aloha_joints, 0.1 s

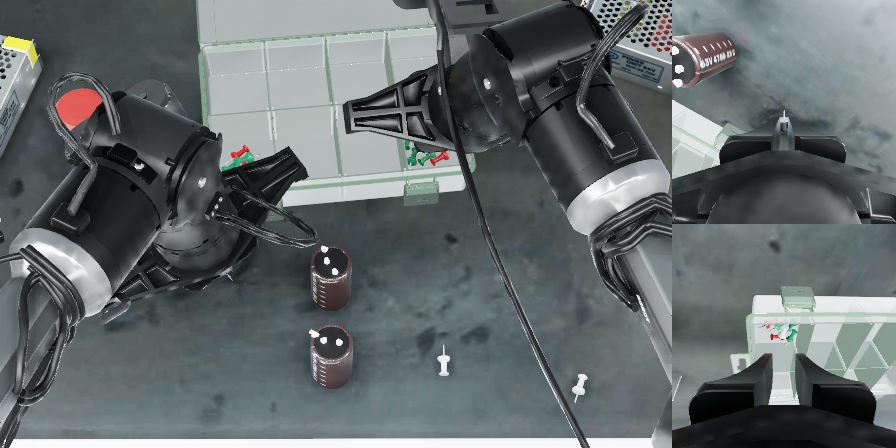R joints 24 133 -129 0 67 14, 518 -81 66, 42 17 -89, -18 98 11, 18. L joints -28 123 -107 0 67 -62, 428 78 22, 22 -9 -97, -54 81 -20, 7. Camera 0 1 853, 48 -1 -88, -1 -100 0
[-0.481, 2.153, -1.870, 0.002, 1.176, -1.082, 0.08, 0.419, 2.313, -2.257, -0.004, 1.166, 0.248, 0.20]

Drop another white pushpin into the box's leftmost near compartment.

[-0.462, 2.120, -1.967, -0.010, 1.173, -1.315, 0.00, 0.451, 2.104, -1.964, 0.004, 1.171, 0.370, 0.30]
